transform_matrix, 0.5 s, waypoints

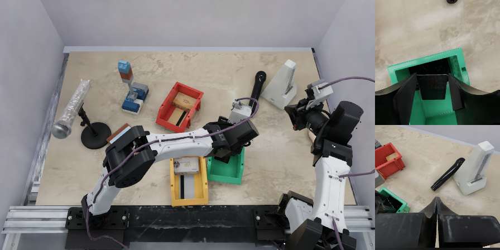R 298 -308 227, 87 41 -27, 42 -91 -1, 0. L 260 -136 80, 66 -26 -71, -38 -93 -1, 53. Camera -163 15 958, 48 0 -88, 0 -100 0
right matrix: 0.247 0.420 0.873 0.298 0.106 -0.908 0.406 -0.308 0.963 -0.008 -0.269 0.227; gripper: 0.000
left matrix: 0.653 -0.376 0.658 0.260 -0.274 -0.927 -0.257 -0.136 0.706 -0.012 -0.708 0.080; gripper: 0.053

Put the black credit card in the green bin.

left matrix: 0.655 -0.375 0.656 0.259 -0.278 -0.927 -0.253 -0.135 0.702 -0.016 -0.712 0.078; gripper: 0.048
